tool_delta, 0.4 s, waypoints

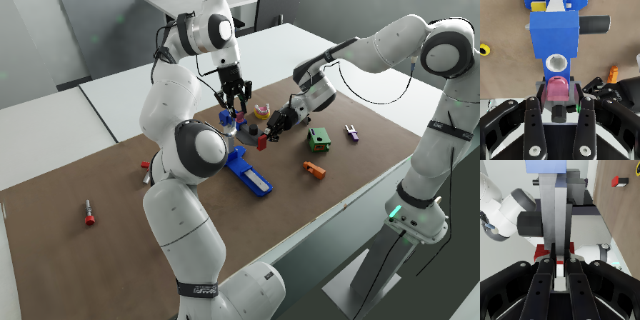R 82 646 760, -63 -1 -77, -1 100 -1, 9. L -2 594 831, 22 94 -27, 81 -2 58, 42. Camera 868, 0 70 71, 100 0 0

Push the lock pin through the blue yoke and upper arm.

R500500500500500500491 L468466452486516504501
